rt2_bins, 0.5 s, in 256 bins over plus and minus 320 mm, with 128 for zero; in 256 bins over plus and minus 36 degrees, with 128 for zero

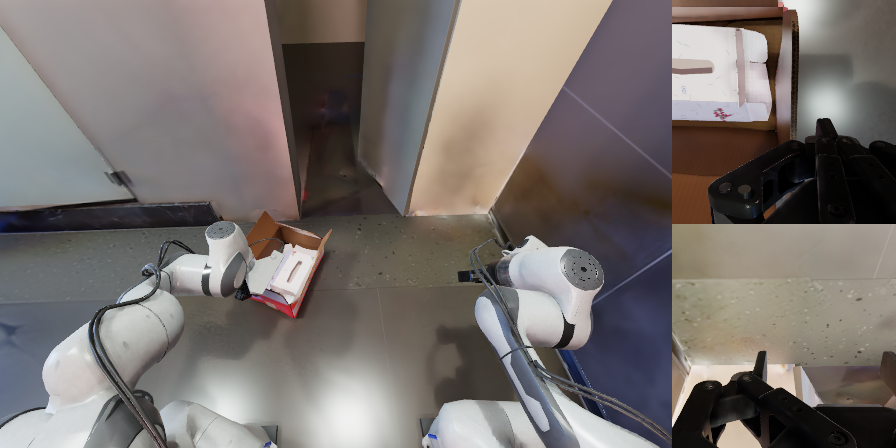R 346 -367 392, 47 2 -88, 0 100 2, 88. L 411 298 226, 2 -1 -100, -92 39 -2, 0. Camera -46 31 1106, 65 -1 -76, -4 -100 -1

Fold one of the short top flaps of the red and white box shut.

0 128 128 128 128 128 128 0 158 116 116 129 128 128 255
